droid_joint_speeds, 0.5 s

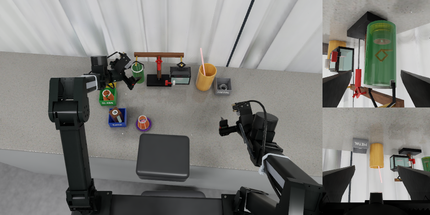R joints -11 72 19 13 -20 -14, 315 -257 184, 75 17 -64, -22 98 0, 84. L joints 2 136 86 7 44 35, 555 149 140, 54 -68 -50, 79 62 0, 78. Camera -17 17 920, 45 1 -89, 2 -100 0

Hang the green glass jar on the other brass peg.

[0.00, 0.00, 0.00, 0.00, 0.00, 0.00, 0.00, 0.15, -0.45, -0.58, 0.11, -0.06, -0.04, 0.06]
